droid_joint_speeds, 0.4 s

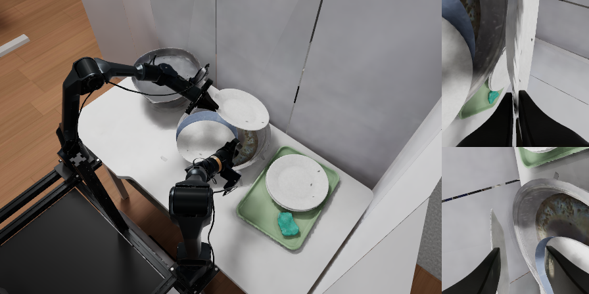R joints 39 89 -33 64 -37 62, 357 -162 181, 88 5 -47, -47 19 -86, 41. L joints -18 114 -79 -80 42 -5, 435 5 212, 33 -81 -49, 51 -28 82, 6. Camera -173 -561 1198, 42 37 -83, 66 -75 0

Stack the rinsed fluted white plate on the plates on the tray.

[0.00, 0.00, 0.00, 0.00, 0.00, 0.00, 0.60, -0.16, 0.30, -0.23, -0.15, 0.07, 0.31, 1.00]
